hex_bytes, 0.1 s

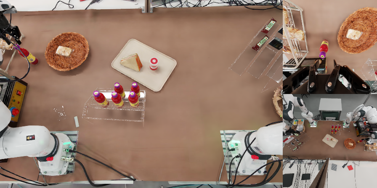R -745 786 589, 0 94 -34, 100 -1 -1, 58. Camera 1008, -3 94 33, 100 3 0

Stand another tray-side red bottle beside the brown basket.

7C48B6833800800800586
